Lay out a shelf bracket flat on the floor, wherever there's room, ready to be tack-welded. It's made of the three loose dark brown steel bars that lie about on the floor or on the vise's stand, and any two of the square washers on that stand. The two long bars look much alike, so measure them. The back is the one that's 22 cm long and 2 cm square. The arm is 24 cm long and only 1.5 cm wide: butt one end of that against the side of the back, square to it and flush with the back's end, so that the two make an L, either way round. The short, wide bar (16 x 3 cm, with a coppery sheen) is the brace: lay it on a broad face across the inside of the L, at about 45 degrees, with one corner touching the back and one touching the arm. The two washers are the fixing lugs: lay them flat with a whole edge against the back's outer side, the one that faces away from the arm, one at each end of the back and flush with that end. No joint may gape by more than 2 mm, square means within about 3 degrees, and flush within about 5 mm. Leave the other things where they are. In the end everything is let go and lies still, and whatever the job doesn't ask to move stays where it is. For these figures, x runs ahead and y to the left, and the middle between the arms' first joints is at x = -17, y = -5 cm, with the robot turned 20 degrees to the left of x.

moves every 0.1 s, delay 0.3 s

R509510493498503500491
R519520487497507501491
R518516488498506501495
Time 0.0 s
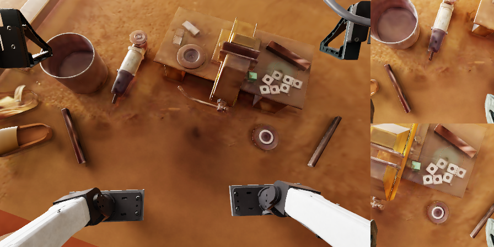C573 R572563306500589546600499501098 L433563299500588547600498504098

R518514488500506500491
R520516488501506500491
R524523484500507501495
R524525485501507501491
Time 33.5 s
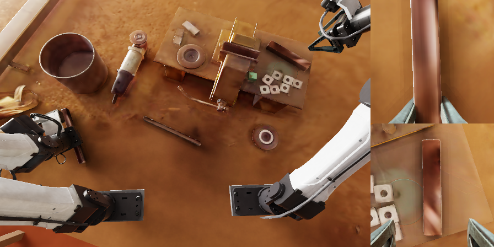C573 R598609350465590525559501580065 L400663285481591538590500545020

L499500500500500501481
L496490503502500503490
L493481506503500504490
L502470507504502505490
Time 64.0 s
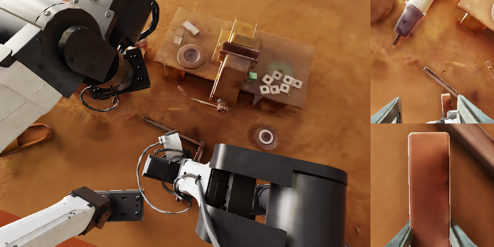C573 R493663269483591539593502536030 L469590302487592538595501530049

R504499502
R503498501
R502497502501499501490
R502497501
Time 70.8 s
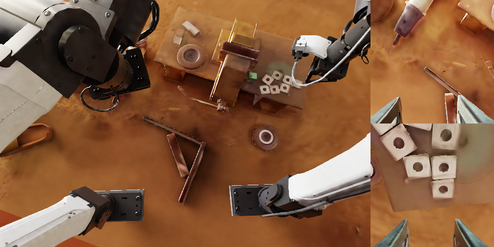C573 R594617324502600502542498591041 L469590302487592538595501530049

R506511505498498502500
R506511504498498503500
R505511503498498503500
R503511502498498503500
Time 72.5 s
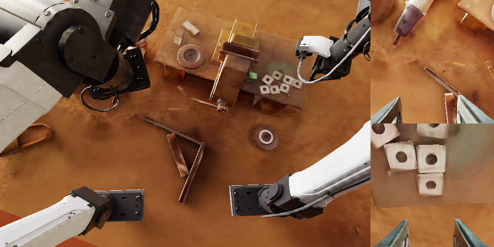C573 R599620327501600499538500592041 L469590302487592538595501530049

hold
hold
R495510500499498500500
R492518500498496501500
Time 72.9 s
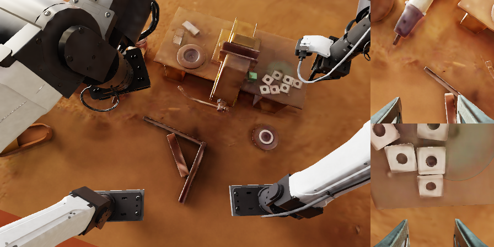C573 R599621327500600499538501592041 L469590302487592538595501530049

R491520498498496501500
R491524496497495501500
R492523497498495501500
R492522498499495501500
R492521496498495501500
R492516495498496501500
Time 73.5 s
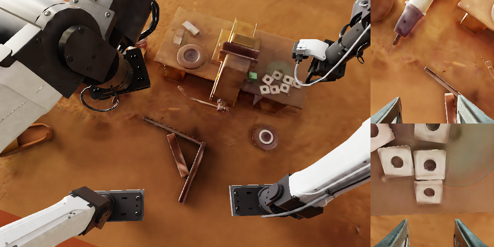C573 R599625328500600500536500593041 L469590302487592538595501530049

R492515496498496501500
R492515497499497501500
R493516497499497501500
R492517497498498501500
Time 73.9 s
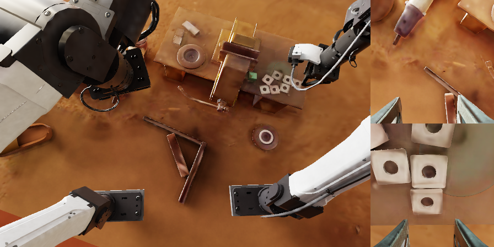C573 R599629328500600500533500594041 L469590302487592538595501530049

R493515496498498500500
R493512496
R492509495
R493507495
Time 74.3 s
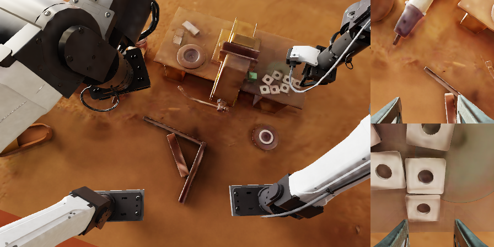C573 R599631329500600501532499595041 L469590302487592538595501530049

R493507495
R493507495
R494505496
R497502498
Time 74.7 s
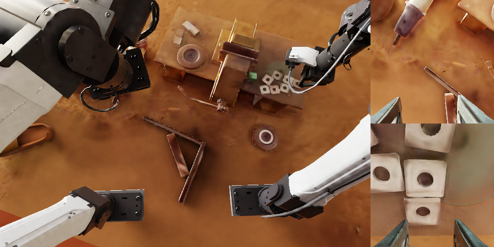C573 R599632329500600501532499595041 L469590302487592538595501530049

R500501499
hold
hold
hold
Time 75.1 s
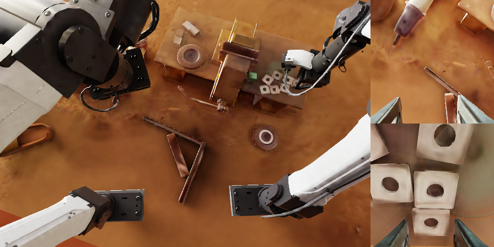C573 R597634328499600500531501595041 L469590302487592538595501530049

R502502499
R502504498499500500500
R501503497
R502505499
R503507499500500500500
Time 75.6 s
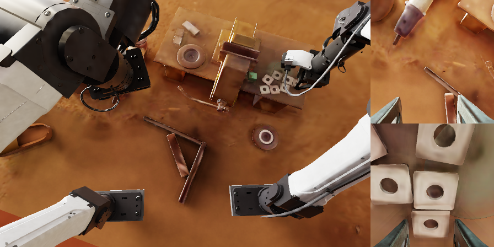C573 R597635328499600500531500595041 L469590302487592538595501530049

R503507499
R503505498
R503503498
R503503498
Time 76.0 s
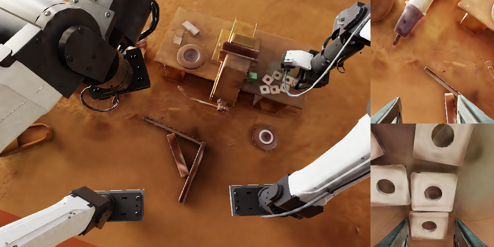C573 R597635328500600501530499595041 L469590302487592538595501530049

R503503498
R503503498
R502503499
R501503499
R501503499
R501503499
R501503499
R501503499
R501503499
R501503499
R501503499
R501503499
R501503499
R501503499499500501460
R501503499499500501460
R501503500500501500469
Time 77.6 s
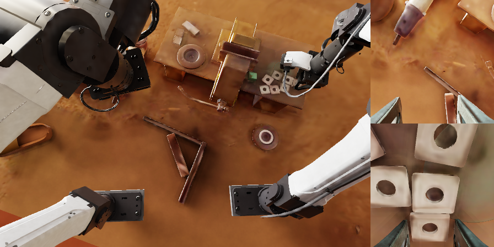C573 R597636328500600501530499595041 L469590302487592538595501530049

R501503500500501500469
R501503499499501500469
R503498503501501500490
R504493507503501499490
R506486513505501498490
R508478518508501497490
R505466517509500496490
R502455514510500496490
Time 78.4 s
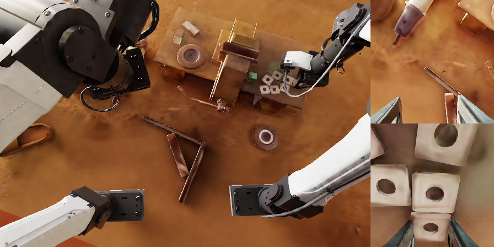C573 R597636328500600500530500596032 L469590302487592538595501530049

R491454501508500497490
R481454489507499498490
R474456480505499498490
R474466482503499499490
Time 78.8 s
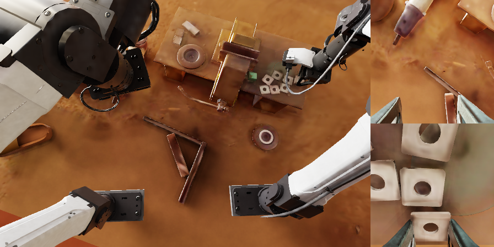C573 R598634330500600502530498595032 L469590302487592538595501530049

R472473481502500500490
R470475477
R466473472502502500490
R472472480503502499490
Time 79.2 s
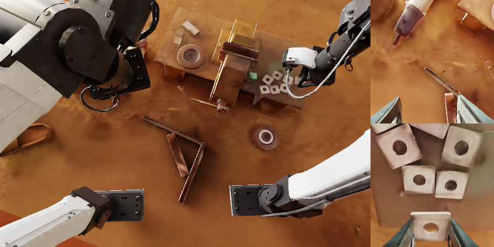C573 R593626324501600502527498596032 L469590302487592538595501530049

R472474481504503499490
R470477478503503499490
R465477473503502500490
R472478480504503500490
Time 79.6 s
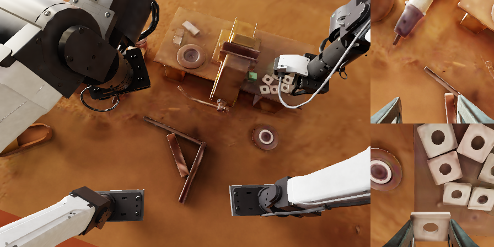C573 R584623315500600499526501597032 L469590302487592538595501530049

R471481480505503500490
R468484478504503500490
R463484473504503500490
R470484479505504500490
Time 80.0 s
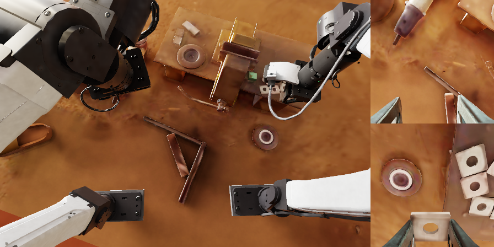C573 R575620307500600497525503597032 L469590302487592538595501530049

R471488478504504500490
R469492476504504500490
R466494471503504500490
R473492478504505500490
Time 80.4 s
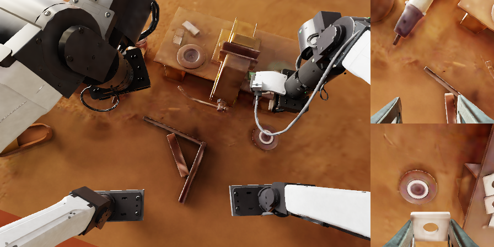C573 R565619300500600497523503597032 L469590302487592538595501530049

R475495478504506501490
R473500474503505501490
R469503470503505500490
R475500478503505501490
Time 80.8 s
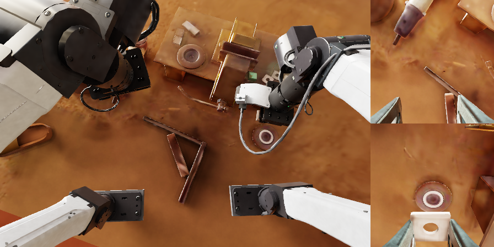C573 R555620291501600496522504597032 L469590302487592538595501530049

R476503480504507501490
R475506478505506501490
R471509473504506501490
R477505479504507501490
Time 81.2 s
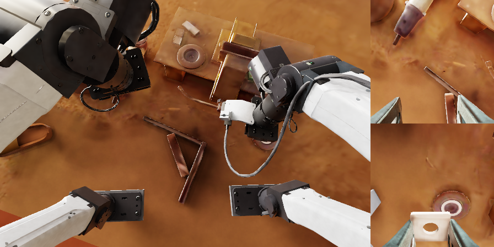C573 R548622283502600493521506598032 L469590302487592538595501530049

R478506480504508501490
R476509478504508502490
R473512474504507502490
R479508479504508502490
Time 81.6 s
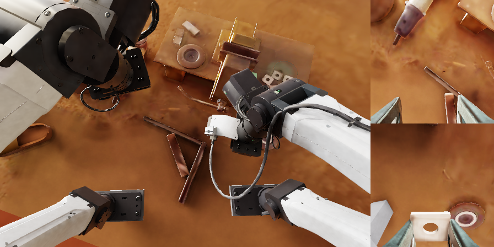C573 R539628274504600493521506598032 L469590302487592538595501530049

R480509478504509502490
R478512475503509502490
R477514471503508501490
R479516469502509501490
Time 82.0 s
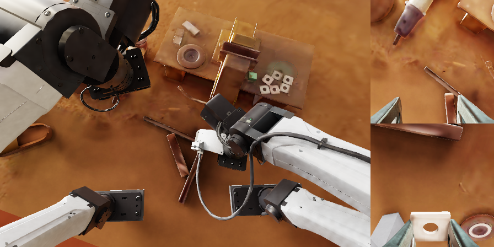C573 R533633267506600495521504598032 L469590302487592538595501530049

R481517468502510501490
R483517469502510501490
R483517468502511501490
R482517468502512502490
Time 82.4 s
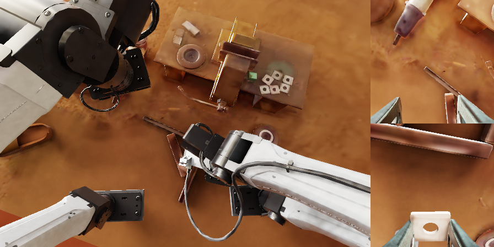C573 R526639258506600497521502598032 L469590302487592538595501530049

R483517467502512503490
R484516466502513504490
R485516465502513504490
R486516465501514504490
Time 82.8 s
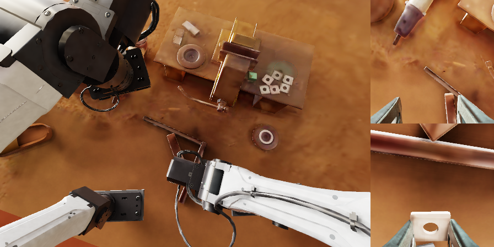C573 R520647246507600499524499597032 L469590302487592538595501530049

R490509476501513503490
R492507479501512503490
R489507480501511505490
R489507479500509505490
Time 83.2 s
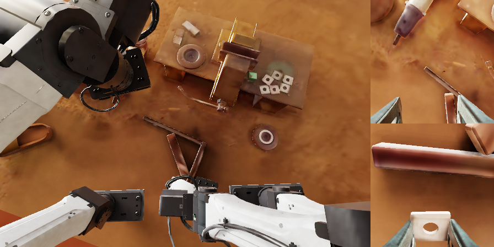C573 R515654235505600501529498596032 L469590302487592538595501530049

R493503486500508504490
R492503493500508503490
R491505497500508503490
R491504498500506503490
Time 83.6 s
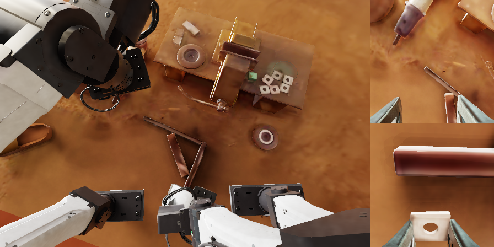C573 R514659230504600501535498594032 L469590302487592538595501530049

R489502499500505504490
R487500499500504505490
R487500499500503505490
R485499499500502505490
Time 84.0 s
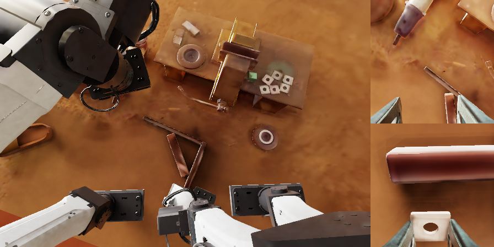C573 R514662229505600502539497592032 L469590302487592538595501530049

R484498500500502506490
R482497500500502506490
R483495500500502506490
R484494499500502505490
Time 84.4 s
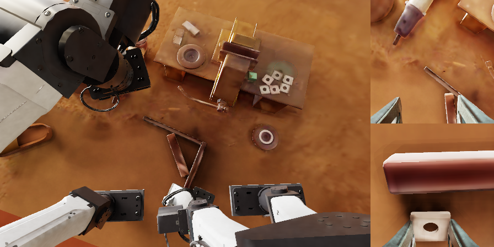C573 R513664229504600501540497592032 L469590302487592538595501530049

R484494499500502506490
R484494499500502506490
R485494499500502505490
R486494499500502505490
R487494499500502505490
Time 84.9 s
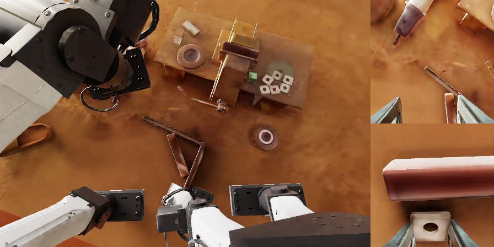C573 R513665229504600501540497592032 L469590302487592538595501530049

R491495500500501504490
R493495500500501503490
R493495500
R494496500
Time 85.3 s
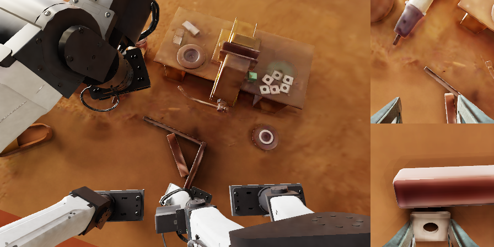C573 R511665229502600501541498591032 L469590302487592538595501530049

R498498500
hold
hold
hold
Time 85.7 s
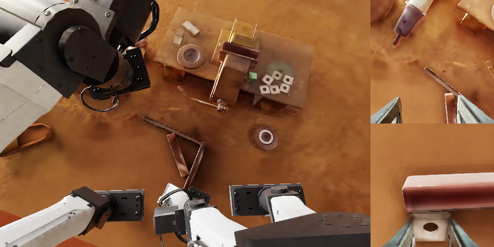C573 R509664229499600501541499591032 L469590302487592538595501530049

R501501501
R501502502
R499503502500499499490
R497504501499498499490
R496504501
R496505501499497499490
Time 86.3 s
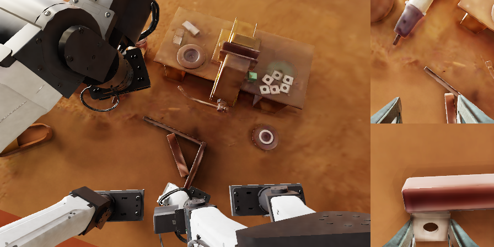C573 R509663229499600501542499591032 L469590302487592538595501530049

R499506500500497499490
R500506500500497498490
R500505500499497498490
R500505500499497498490
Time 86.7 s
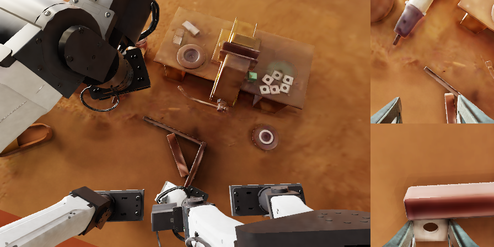C573 R507663230497600501543500590032 L469590302487592538595501530049

R501505499500497498490
R502505498500497498490
R502505498499497498490
R502505499499497498490
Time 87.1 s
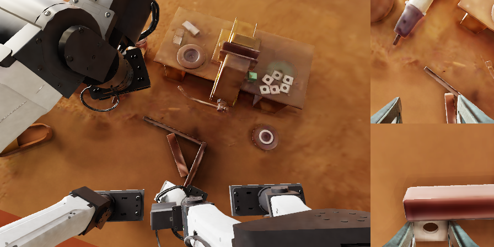C573 R506663230497600501542500591032 L469590302487592538595501530049

R502504498499497498490
R501502498
hold
hold
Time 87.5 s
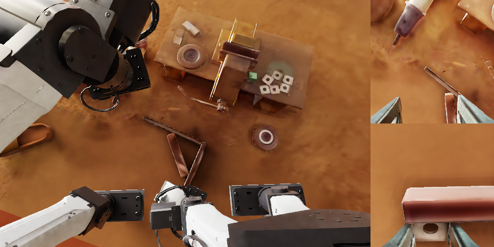C573 R506664230498600501541500591032 L469590302487592538595501530049

R502501499
hold
hold
hold
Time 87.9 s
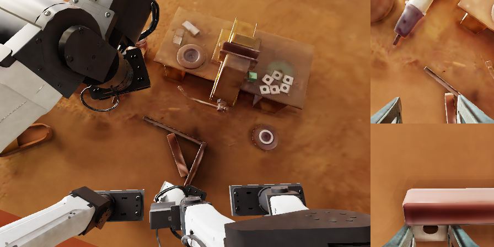C573 R506664230499600501540499592032 L469590302487592538595501530049

hold
R501500500501501500519
R501500500501501500519
R501500500500501500517
hold
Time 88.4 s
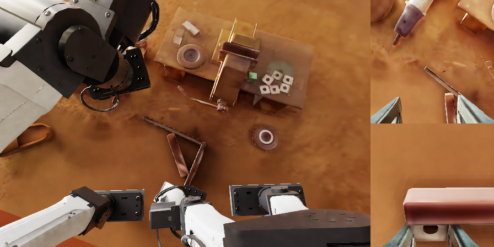C573 R506665230499600501540500592032 L469590302487592538595501530049

hold
hold
hold
R497493500500500502500
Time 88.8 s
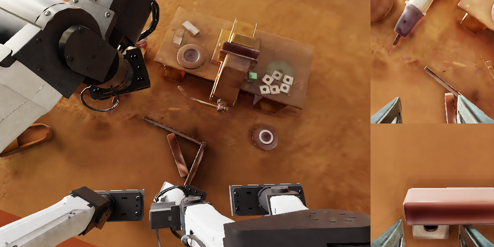C573 R506665230499600501540500592050 L469590302487592538595501530049

R493486500500500504500
R493477504500501504500
R495471508500502504500
R501471519500504504500
R505473527500505504500
R511477531501505503500
R517480531
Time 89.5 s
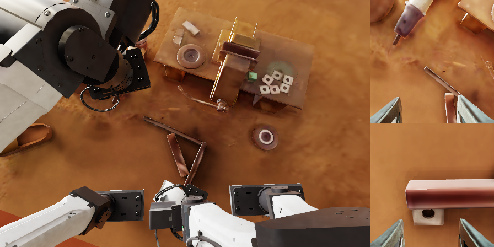C573 R506660231498600500541501591050 L469590302487592538595501530049

R518480532502500501500
R518478533502498502500
R513484524502497502500
R515484523502495501500
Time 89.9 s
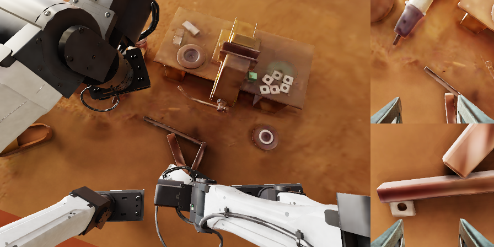C573 R509651242495600501551502586050 L469590302487592538595501530049

R520483525501495499500
R522479531502496500500
R513483524502495501500
R511481524502494501500
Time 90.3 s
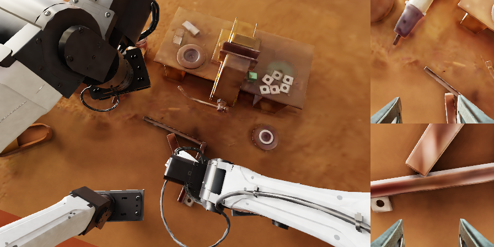C573 R513646250493600502554502584050 L469590302487592538595501530049

R513477527502494501500
R514472533503495502500
R507477526504494503500
R514473530504493502500
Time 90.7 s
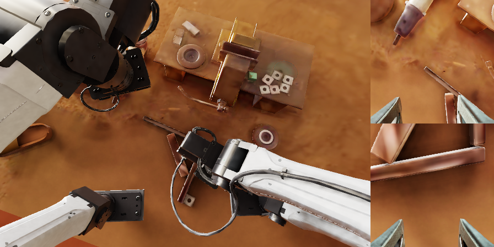C573 R521642258497600502555500583050 L469590302487592538595501530049

R525467538503495500500
R526465542503495501500
R523468538504492501500
R523472532503491500500
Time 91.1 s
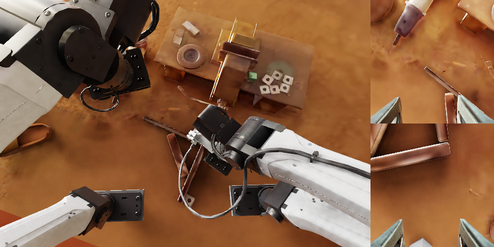C573 R529634268499600501558500582050 L469590302487592538595501530049

R516479523503491500500
R517480523502492500500
R522480524500493499500
R527478529501494499500
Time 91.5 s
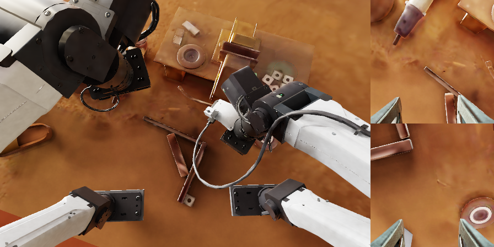C573 R537626279499600502559499581050 L469590302487592538595501530049

R518483522501494499500
R519485521501493499500
R523485524500494499500
R529482530500495499500
